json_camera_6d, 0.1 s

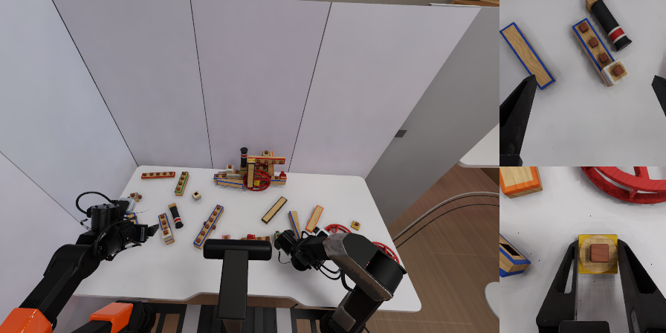R 251 324 802, 48 17 86, 68 55 -49, 30. L -354 192 678, 1 0 100, 100 7 -1, 97. Camera 808, 4 -69 -72
{"right": {"position": [0.251, 0.324, 0.802], "rotation": [0.557, -0.816, -0.151, 0.675, 0.551, -0.490], "gripper": 0.030}, "left": {"position": [-0.354, 0.192, 0.678], "rotation": [0.066, -0.998, 0.004, 0.998, 0.066, -0.008], "gripper": 0.097}}

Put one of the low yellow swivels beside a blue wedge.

{"right": {"position": [0.251, 0.324, 0.803], "rotation": [0.556, -0.817, -0.154, 0.676, 0.552, -0.488], "gripper": 0.053}, "left": {"position": [-0.354, 0.192, 0.678], "rotation": [0.066, -0.998, 0.003, 0.998, 0.066, -0.008], "gripper": 0.097}}
